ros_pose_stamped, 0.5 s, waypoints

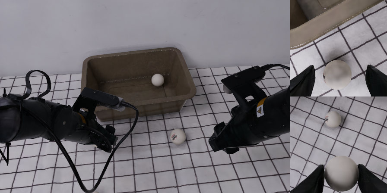R 284 -130 137, 34 26 -91, 48 -87 -7, 39. L 365 143 48, 45 -17 -88, -40 -92 -3, 63. Camera 19 16 544, 69 1 -73, -2 -100 -4
right_pose: {position: {x: 0.2841, y: -0.1305, z: 0.1369}, orientation: {x: -0.947, y: -0.235, z: -0.200, w: 0.087}}
right_gripper: {position: 0.0388}
left_pose: {position: {x: 0.3652, y: 0.1430, z: 0.0478}, orientation: {x: 0.948, y: -0.199, z: 0.247, w: 0.038}}
left_gripper: {position: 0.0626}

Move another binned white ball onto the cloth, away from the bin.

right_pose: {position: {x: 0.2847, y: -0.1304, z: 0.1372}, orientation: {x: -0.947, y: -0.235, z: -0.201, w: 0.086}}
right_gripper: {position: 0.0344}
left_pose: {position: {x: 0.3762, y: 0.1190, z: 0.1491}, orientation: {x: 0.941, y: -0.192, z: 0.274, w: 0.056}}
left_gripper: {position: 0.0572}
